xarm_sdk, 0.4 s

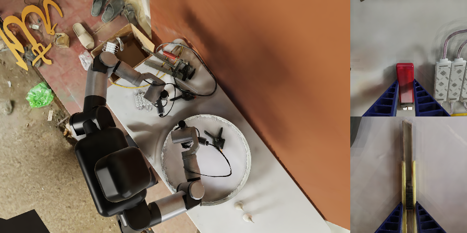R 351 -20 18, 15 -14 -98, -66 -75 1, 19. L 286 285 16, 0 0 -100, -97 25 1, 23. Camera 269 1 1474, 4 9 -99, 91 -41 0
right.set_servo_cartesian([350.7, -20.3, 18.2, 179.7, -11.9, -40.9])
right.set_gripper_position(156)
left.set_servo_cartesian([286.3, 285.0, 16.0, 179.7, 0.0, -104.5])
left.set_gripper_position(186)

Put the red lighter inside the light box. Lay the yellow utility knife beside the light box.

right.set_servo_cartesian([347.6, -31.5, 67.1, 179.8, -11.8, -40.9])
right.set_gripper_position(0)
left.set_servo_cartesian([286.5, 281.9, 46.9, 179.6, 0.0, -104.6])
left.set_gripper_position(0)
